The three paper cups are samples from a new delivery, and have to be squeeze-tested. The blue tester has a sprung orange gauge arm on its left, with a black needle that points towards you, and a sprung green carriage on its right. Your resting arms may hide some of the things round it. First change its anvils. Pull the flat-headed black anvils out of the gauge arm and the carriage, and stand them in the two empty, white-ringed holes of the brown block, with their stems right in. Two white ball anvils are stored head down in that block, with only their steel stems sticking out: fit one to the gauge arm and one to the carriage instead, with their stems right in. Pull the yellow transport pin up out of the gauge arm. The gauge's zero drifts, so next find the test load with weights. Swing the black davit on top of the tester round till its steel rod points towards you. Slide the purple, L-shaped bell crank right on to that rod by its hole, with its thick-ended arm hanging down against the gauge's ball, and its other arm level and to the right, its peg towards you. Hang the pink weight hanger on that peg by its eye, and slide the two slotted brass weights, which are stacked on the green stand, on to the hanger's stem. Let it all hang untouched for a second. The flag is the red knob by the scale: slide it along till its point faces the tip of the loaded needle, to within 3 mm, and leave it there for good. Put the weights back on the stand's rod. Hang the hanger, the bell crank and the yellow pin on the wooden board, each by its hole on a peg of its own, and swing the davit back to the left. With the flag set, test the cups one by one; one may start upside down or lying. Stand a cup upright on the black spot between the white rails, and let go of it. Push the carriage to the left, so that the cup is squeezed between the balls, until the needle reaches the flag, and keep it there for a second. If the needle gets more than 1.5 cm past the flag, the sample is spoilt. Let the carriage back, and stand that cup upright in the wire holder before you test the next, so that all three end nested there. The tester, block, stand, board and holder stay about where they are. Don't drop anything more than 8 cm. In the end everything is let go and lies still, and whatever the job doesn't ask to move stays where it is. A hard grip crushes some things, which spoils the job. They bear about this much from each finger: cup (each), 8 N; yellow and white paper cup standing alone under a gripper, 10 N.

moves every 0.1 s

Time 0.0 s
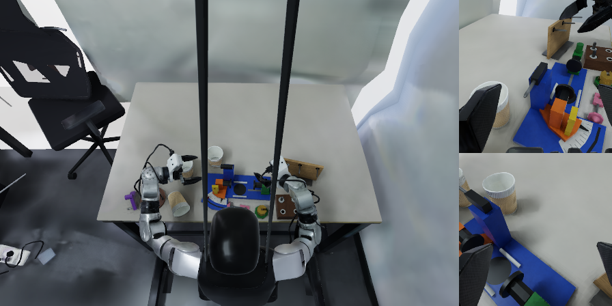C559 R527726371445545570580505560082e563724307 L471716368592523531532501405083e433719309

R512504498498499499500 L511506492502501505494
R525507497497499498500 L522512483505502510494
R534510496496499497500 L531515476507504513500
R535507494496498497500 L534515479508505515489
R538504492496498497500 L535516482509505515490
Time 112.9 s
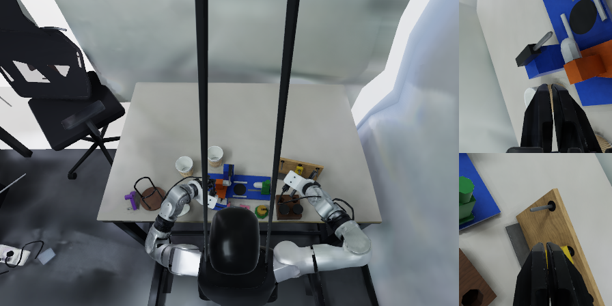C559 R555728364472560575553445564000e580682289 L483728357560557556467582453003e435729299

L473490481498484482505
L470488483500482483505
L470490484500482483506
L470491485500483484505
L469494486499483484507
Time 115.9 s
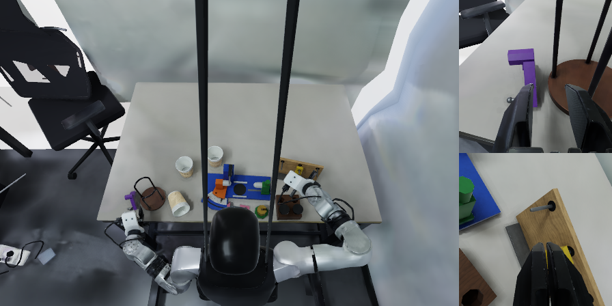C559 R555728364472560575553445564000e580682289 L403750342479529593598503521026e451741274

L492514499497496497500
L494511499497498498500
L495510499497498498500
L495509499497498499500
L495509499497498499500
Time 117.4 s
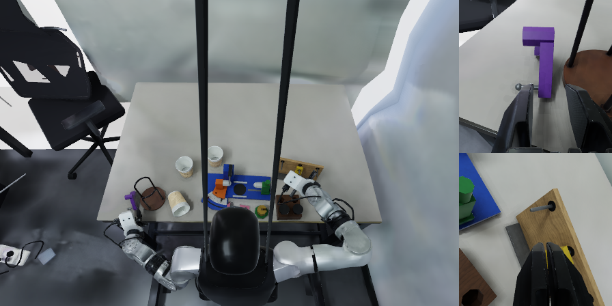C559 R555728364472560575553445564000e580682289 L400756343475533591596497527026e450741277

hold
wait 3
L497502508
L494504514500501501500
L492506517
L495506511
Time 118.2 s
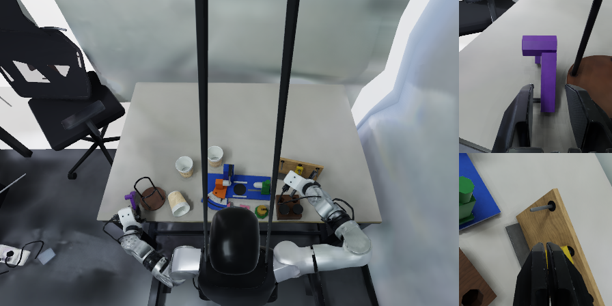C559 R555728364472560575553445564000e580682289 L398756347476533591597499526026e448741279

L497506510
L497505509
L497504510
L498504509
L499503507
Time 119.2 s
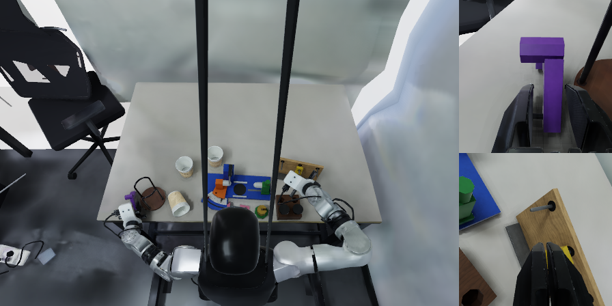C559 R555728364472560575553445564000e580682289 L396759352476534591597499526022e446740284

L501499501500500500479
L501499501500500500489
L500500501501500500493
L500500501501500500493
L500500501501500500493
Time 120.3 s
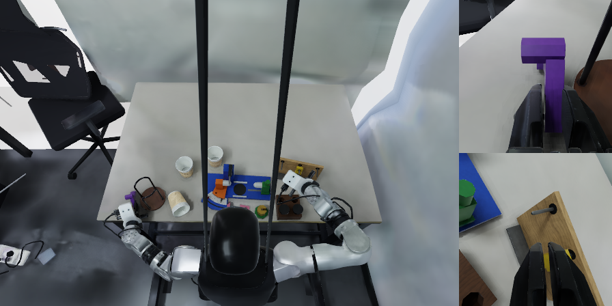C559 R552728365470560574552444565006e580682291 L396758351476534591596499526013e446740284

R468490523503493496500 L499479495
R480491517503496497500 L499484496
R479493514504493494500 L498479495
R472494512506488491500 L497474493
R473494510505488492500 L497476494
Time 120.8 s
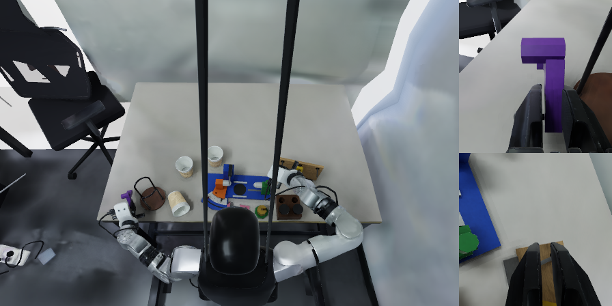C559 R540726371464559572538438569006e578685301 L395750349475534591596499526013e444739282

R480494507506490492500 L500471500501504506490
R481495505506489492500 L501466506501507510490
R478496503506488492500 L502462508501508513490
R476497500506486491507 L504463511500509513490
R475497498506485491507 L506462513500510515490
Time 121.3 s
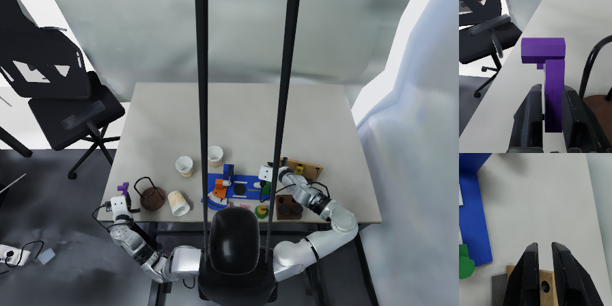C559 R531725373459558570519430569010e576685305 L396735352480529594598513517013e439736282

R479497498506486492505 L505467511500509513490
R478497497506486492500 L508468513501509513490
R477497495506484491500 L509466514502510515490
R480497496506486492500 L508469513502508514490
R481498495506486492500 L510470513502508514490
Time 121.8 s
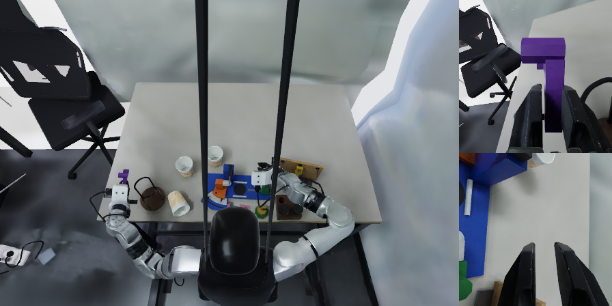C559 R523725372452559565497425566013e574685309 L400722358488523597595532504013e434731285

R479498494506485491500 L513469515502509515490
R481498494506486492500 L511472513502508513490
R482499493506486492506 L514473513501509513490
R481499492506484491506 L517472515502509514490
R483498494505486492500 L515475513502508513490
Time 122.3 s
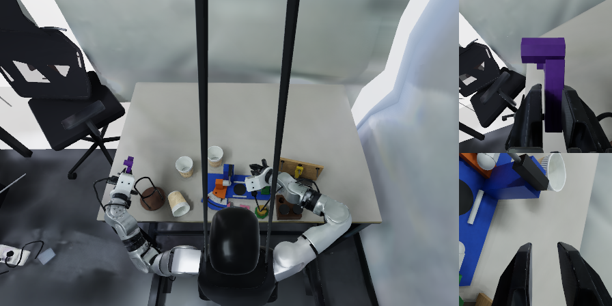C559 R515725369446561558475422558018e572685311 L406709365498518598587550493013e430727289

R484498493506486492500e497503505 L518477514502508513490
R485499494506486491500e497504505 L521474515502509515490
R486497495506487493500 L518477513503508513490
R486496495507486493500 L521479513503508514490
R487497494507485492500 L524479514503508515490
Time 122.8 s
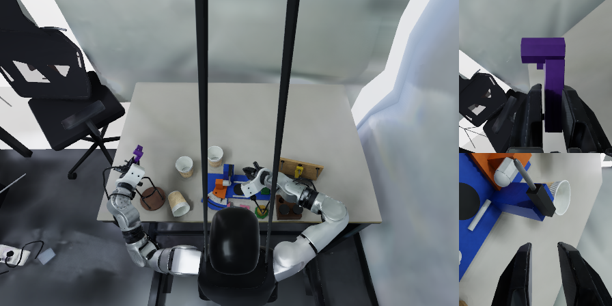C559 R510725366442563551456423546018e571686313 L416700371508515599574566484013e428723293

R488497494506487493500 L521481512503507513490
R489499494506486492506 L524482512503508513490
R489499494506485491506 L527482513503509514490
R490499495506487492500 L523484511504507513490
R491499495506487492500 L526488511504507513490
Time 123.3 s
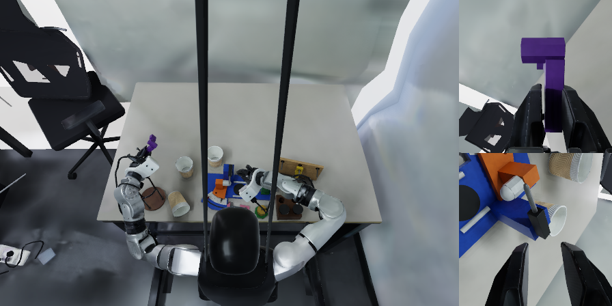C559 R505725363440567544439426529023e569685315 L428694376519513597557579479013e427718298

R491500494506485492500 L530488511504508514490
R492499496505487493500 L527487510504507513490
R494500495505487492500 L527491509504507513490
R494499495506485491500 L531493509505508514490
R494499496506487492500 L527492507504507512490
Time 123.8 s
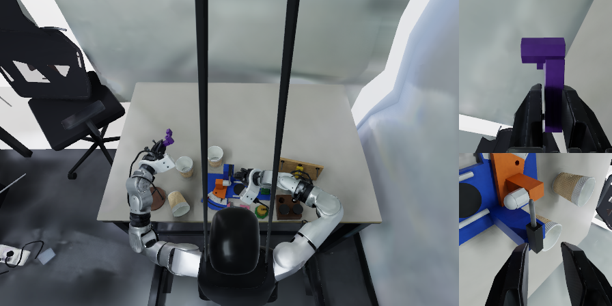C559 R503725361439571536427432510023e567684316 L442691380529512595538590477013e427716302

R495500496506487492506 L529494506505507513490
R496500496506486491506 L532496506505507514490
R496500497505487493500 L528497505505507512490
R498500497505487492500 L530500504505507513490
R498499497506485492500 L532502503506508514490
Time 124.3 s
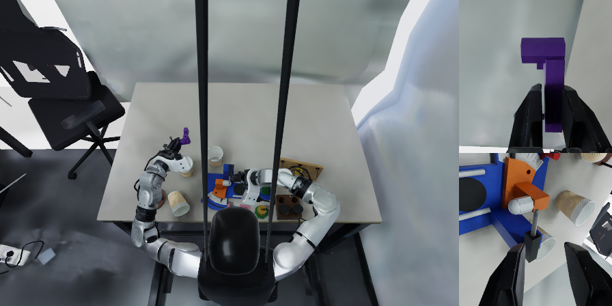C559 R501726359442576529419441491029e565682318 L456692382539514591517596479013e428715305

R498498497506487493500 L529500502506507512490
R499499497505487492500 L529503500506507512490
R500499497506486492500 L532504499506508513490e502496506
R499499498505487493500 L527503499505507511490e501496505
R501500498505487493506 L527505498506507512490
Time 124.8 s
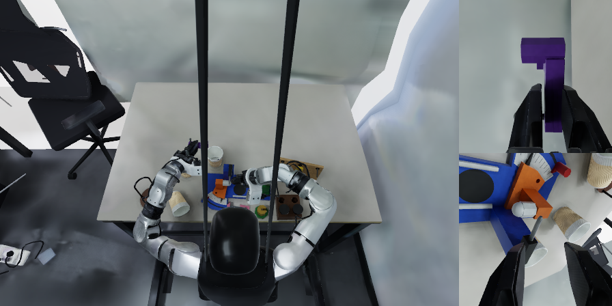C559 R502726357445580523417452470030e562680320 L471696381548516586495599484013e430714308

R502499498506485492506 L529507497507507513490
R502498498505487493500 L525505497507506511490
R503498498506487492500 L526506495507507512490
R503498497506485491500 L528509494507508513490
R503498498506488493500 L523506495506506511490
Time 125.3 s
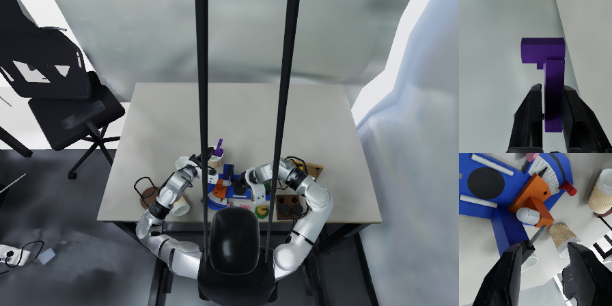C559 R503727356451585518421465450034e559678321 L484702377555520581474596493013e431715310

R504497498506487493500 L523508493507506512490
R506496498506485492500 L525510491508508514490
R504496498505487493500 L519506493507506511490
R507497497506487492500 L518507492507507512490
R509496495507484491500 L520509490508508513490
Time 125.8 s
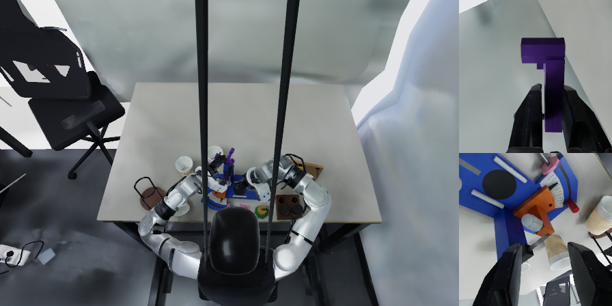C559 R506726354457589515429477434034e558677321 L494709372560526575456590504013e432715311

R516496484508481490500 L524513485510510517490
R522498476508481489500 L523514484510510518490
R515498481505488493500 L519513483511510518490
R504499490503493496500 L516512484510509517490
R498498498 L510506490508506512490
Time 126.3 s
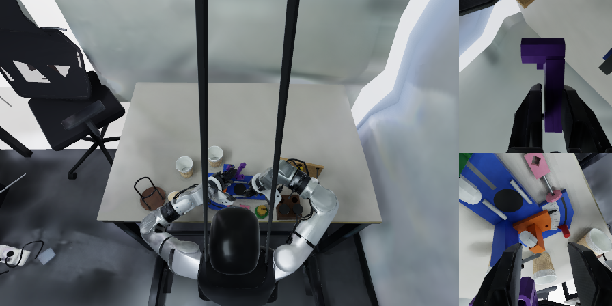C559 R512726348465593513440489421034e561675318 L503718363565534568437574523013e433715312

R498498500 L506504492507505511490
R498498501 L505503492507505510490
R498498501 L505503492507505510490
R498498501 L503500496506503507490
L501499498506502506490
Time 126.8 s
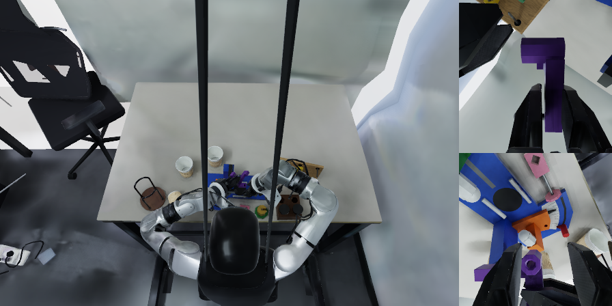C559 R512726347465593514441489420034e561675318 L505722358565539565429562534013e433715312

L500499499506502505490
L500499499506502505490
L500499499505502505490
L500499499505502505490
L500499499505502505490
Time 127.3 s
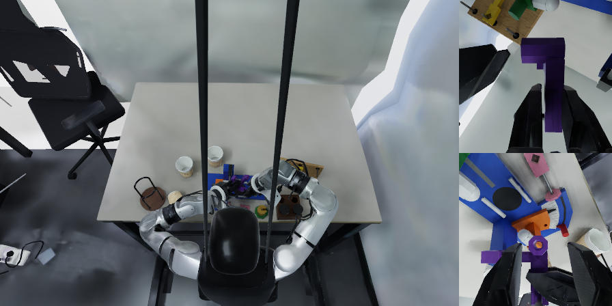C559 R512726348465593514441489420034e561674318 L506725356565542563426554540013e433714312

L500496501505501503490
L499494503504500501490
L499493505503499500490
L499493505
L499493505
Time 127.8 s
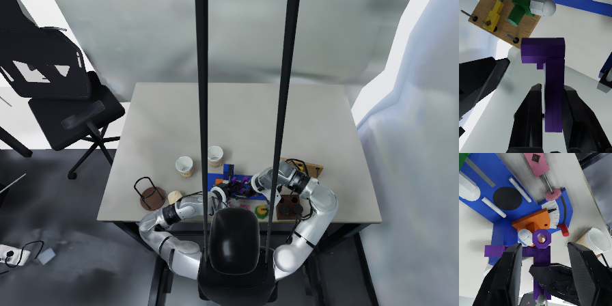C559 R512725348465593514441489420034e561674318 L506726355565543563425551542013e433714312

L499493505502499498490
L499493505
L499495504
L499497502
hold
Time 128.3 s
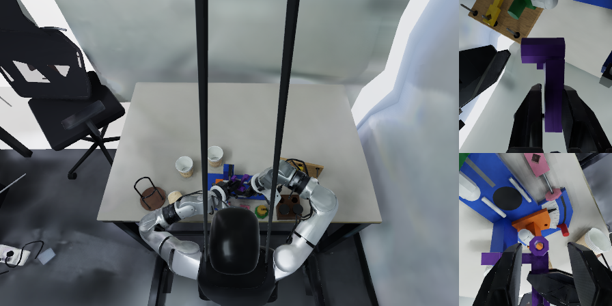C559 R512725348465593514441489420034e561674318 L506724356565541564426551543013e433714312

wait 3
L500504498501501503490
L500507497502502505490
L500509495503503507490
L501510494503504507490
L501509493503504507490
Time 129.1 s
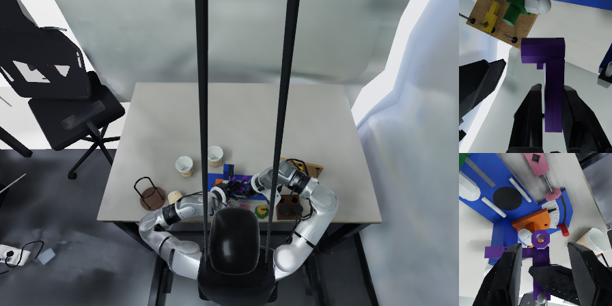C559 R512725348465593514441489420034e561674318 L505726355564542564424545546013e433714312

L501510493502504507490
L501508494502503505490
L501505496501502503490
L501503497
L501503497
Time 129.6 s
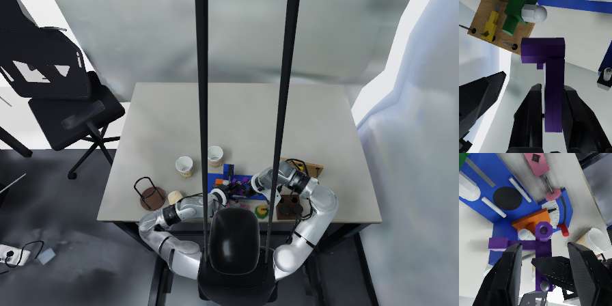C559 R512725348465593514441489420034e561674318 L505728354564543564423540549013e433714312

L501503497
L501503497
L500502498
L500502499
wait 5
R497509501500500501500
R494515501500501502500
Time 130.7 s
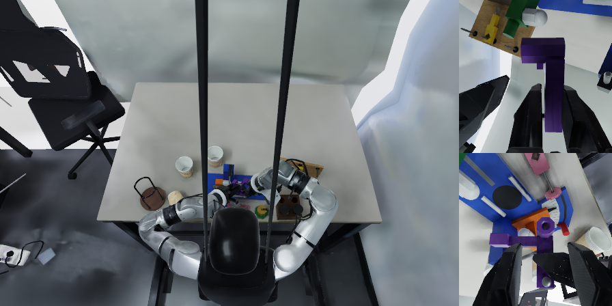C559 R511726348464592514441489420034e561675318 L506729354564544563423540550013e433714312

R493520501
R495514500
R496512499
R498512500
R498513499
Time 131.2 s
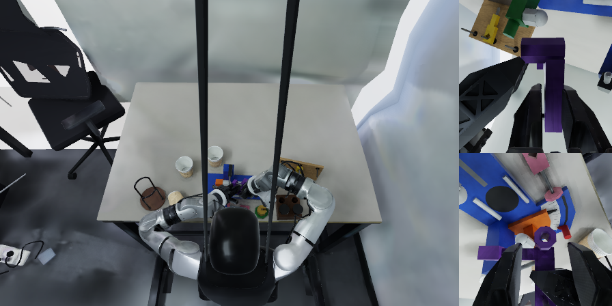C559 R508732349462592515440488421034e560678320 L506729354564544563423540550013e433714312

R498512500
R499509499
R499509499
R500509499
R500507499
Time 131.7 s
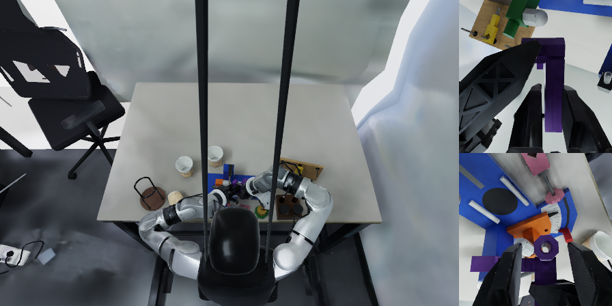C559 R507734349462591515440488421034e559680321 L506729354564544563423540550013e433714312

R502503499
R502502498499500499473
R502502498499500499473
R502502499499500499485
R503502500500501499491
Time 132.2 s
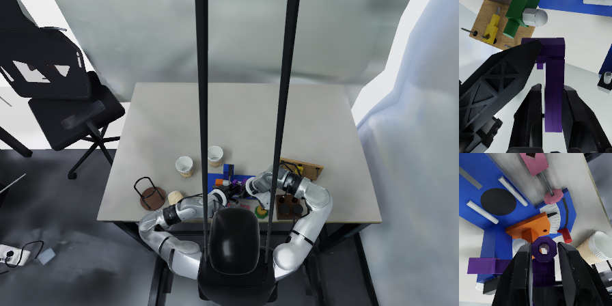C559 R507735349462591514441488420018e559680321 L506729354564544563423540550013e433714312

R503502500500501499490
R503502499500501499490
R503502500
R503501500
R502501500
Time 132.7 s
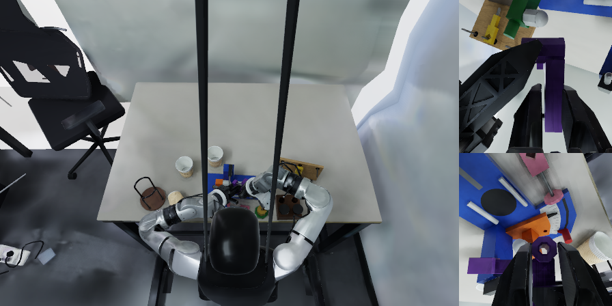C559 R507735349462591515440488421018e559680321 L506729354564544563423540550013e433714312

R502501500
hold
hold
L499499500500500500516
R500500500 L500499500500500500516
R498499499 L494495494500500500512
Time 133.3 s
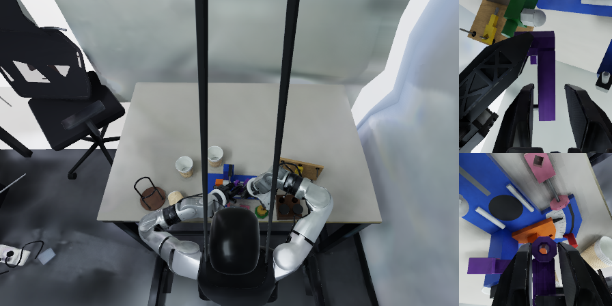C559 R509736349466593516439491421018e560680321 L505729354563544564422539549026e432713311

R494497499500498503490 L489491487
R494497499 L485488480
R496498499 L486487479
R494500499498504506490 L487480495497499493500
R490501499497509512490 L489473510494496486500
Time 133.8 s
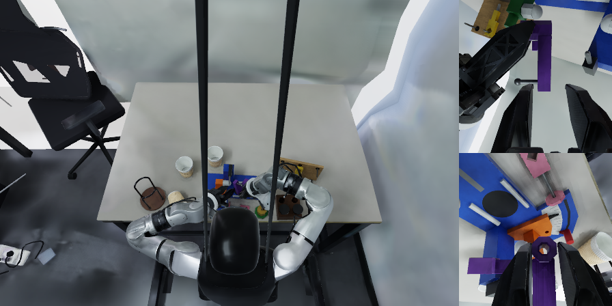C559 R507736349461591515438486422018e560681321 L498723349564543564423542548027e426707305

R491500499497509511490 L492479515494495487500
R492498499497509513490 L490482517493493486500
R492498499497511515490 L488483517492493484500
R493498500496513518490 L485482520491491481500
R490497500497513519490 L484483519491490481500
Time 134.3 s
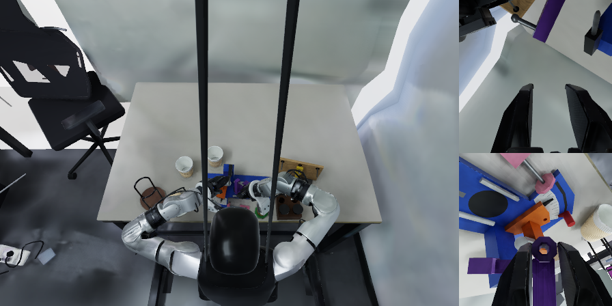C559 R505737349446582520430470436018e566686318 L494714357566536566431564534027e424704303

R490496500497513519490 L484485518491490480500
R491495499496514519490 L483486517491490480500
R492495500496514519490 L483488516491490480500
R492495500496514519490 L483488515491490481500
R492495500497513519490 L483490513491490481500
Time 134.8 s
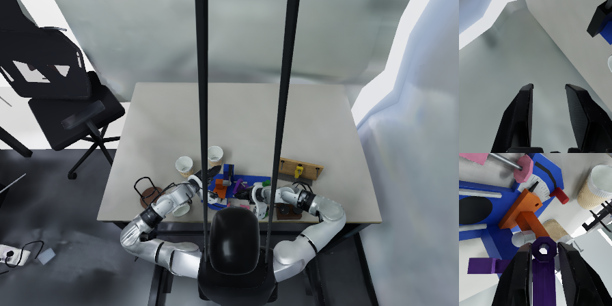C559 R503737349432567529429447454018e571692313 L487710364564529571448584514027e424705301

R492494500497513519490 L483491512491490480500e500509495
R492494500497514519490 L483493511492490480500e500510494
R493494500497514520490 L483493511492490480500
R493494500497514520490 L482494509492490481500
R494494500498514519490 L483496508492490480500
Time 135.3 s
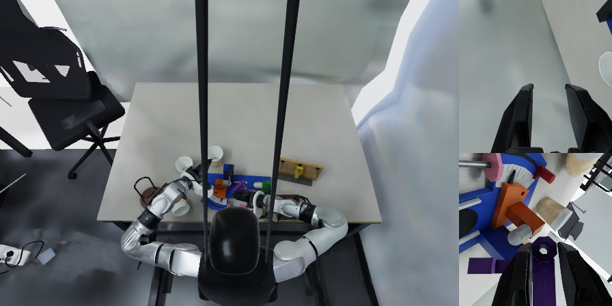C559 R501737349424550542437427473018e574699309 L480708368560522577472596494027e423709299

R493493500498513519490 L483498507492490480500
R493493499498513519490 L484499506493491480500
R493493499498513519490 L484501505492490480500
R493494499498513519490 L484502504492490480500
R493493499498513519490 L484503502492490481500
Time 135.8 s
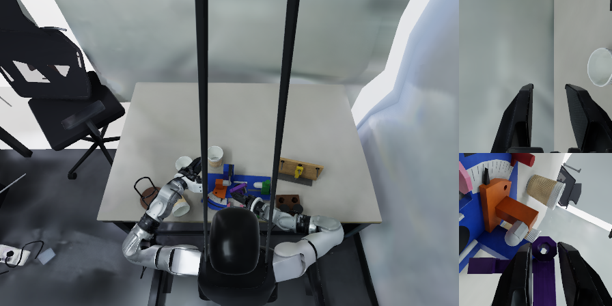C559 R499738350424532557455411490018e573710306 L472710371553518583502597477027e424713295

R494493499498513519490 L485504500493491481500
R493493498499513519490 L485506499493491481500
R493493498499513519490e488533488 L485508498493491481500
R493494497499513519490 L486509496493491481500
R493494499499513518490 L486511495493491481500
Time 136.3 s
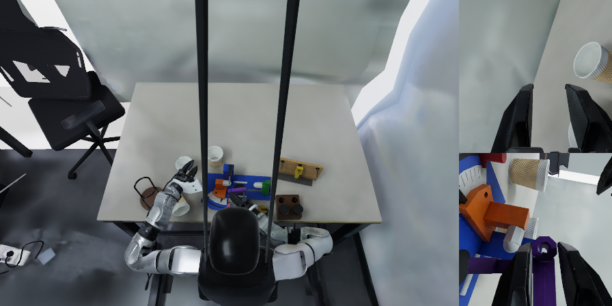C559 R496738350432516571480402502018e568723302 L465716371544517588533589467027e425719290

R494493506500510513490 L486513494493491481500
R495495509500506509490 L487514494494492482500
R497497508501503505490 L492509495496494488500
R497497502500500503490 L495507495498496491500
R497496498 L496507494498497493500
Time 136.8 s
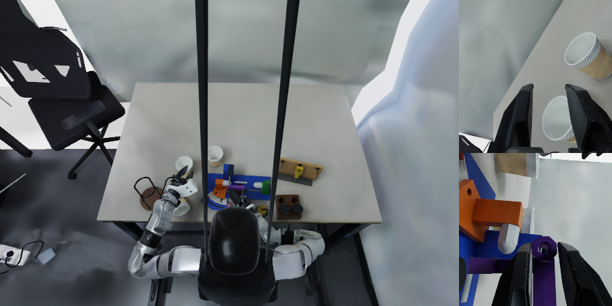C559 R495738353438510578489401504018e564728302 L460722369538517591553577464027e427723285

R497495496 L497508494498498493500
R496496496 L498505495499498495500
R496495495 L499505495499499496500
R497496496 L499505495499499496500
R497497497 L500505495499499495500
